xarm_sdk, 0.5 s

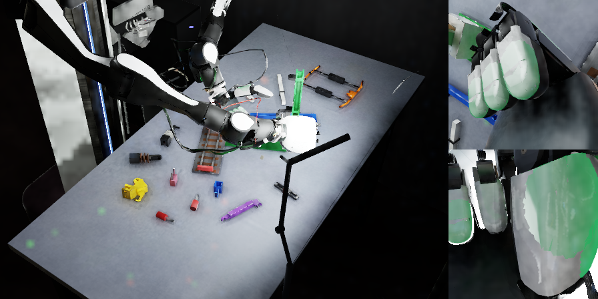R 566 116 88, -36 88 -30, -93 -35 9, 15, tips 34 92 71, 35 52 75, 22 75 8, 38 73 -4, 53 71 -16. L 484 93 112, 87 48 -4, 10 -26 -96, 95, tips 20 -133 80, 21 -12 85, 19 -74 16, 36 -73 4, 52 -73 -7. Camera 999 -866 1044, -40 59 -70, 83 56 0
right.set_servo_cartesian([565.5, 115.9, 87.9, 163.2, 71.4, -85.4])
right.set_gripper_position(138)
right.move_thumb(34.5, 92.0, 70.8)
right.move_index(34.7, 51.5, 75.5)
right.move_middle(21.8, 75.0, 8.3)
right.move_ring(38.1, 72.6, -4.4)
right.move_little(53.3, 70.8, -16.1)
left.set_servo_cartesian([484.0, 93.1, 112.2, -92.5, -16.1, -60.3])
left.set_gripper_position(850)
left.move_thumb(20.0, -132.8, 80.2)
left.move_index(21.1, -12.2, 84.8)
left.move_middle(19.1, -73.8, 16.0)
left.move_ring(35.5, -73.3, 4.2)
left.move_little(51.8, -73.2, -7.4)

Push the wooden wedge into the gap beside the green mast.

right.set_servo_cartesian([564.8, 117.8, 85.5, 162.9, 71.6, -85.6])
right.set_gripper_position(0)
right.move_thumb(34.5, 92.2, 70.8)
right.move_index(34.7, 51.4, 75.5)
left.set_servo_cartesian([484.0, 93.0, 112.3, -92.5, -16.1, -60.2])
